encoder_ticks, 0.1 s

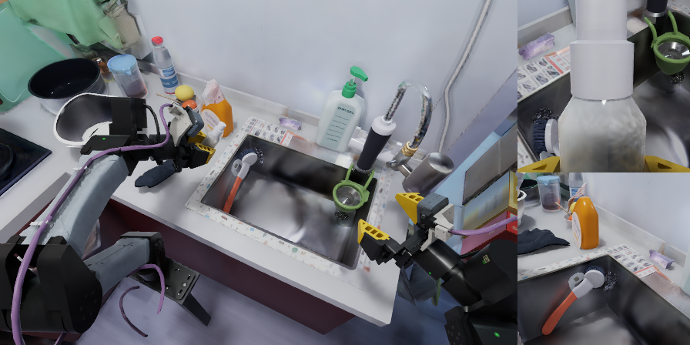R joints 18 44 26 12 -40 -4, 236 -123 255, 53 84 -9, 84 -53 0, 93. L joints 23 53 41 -33 54 40, 269 281 214, 71 -58 -41, -64 -77 -3, 31. Camera -82 -16 717, 53 25 -81, 42 -91 0
2251,2553,2338,2185,1597,1997,93,2314,2649,2512,1678,2664,2509,31

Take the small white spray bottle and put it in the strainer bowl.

2197,2499,2332,2093,1562,1978,93,2413,2707,2611,1490,2676,2638,0
